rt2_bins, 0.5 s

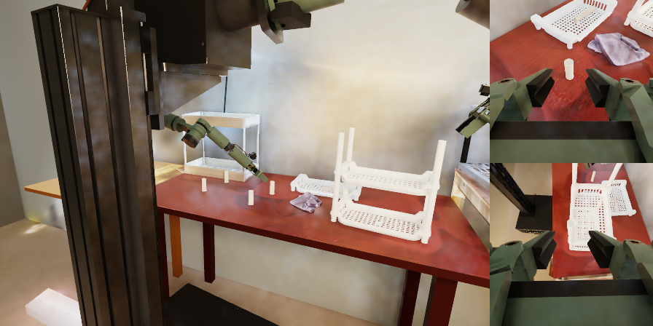R 342 -587 335, -5 60 -80, 100 7 -1, 46. L 441 46 79, 54 -50 -68, -68 -73 -1, 45. Camera -568 -495 429, 82 51 -24, 53 -85 1

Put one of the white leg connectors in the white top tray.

0 128 128 128 128 128 128 99 150 110 108 129 128 130 124
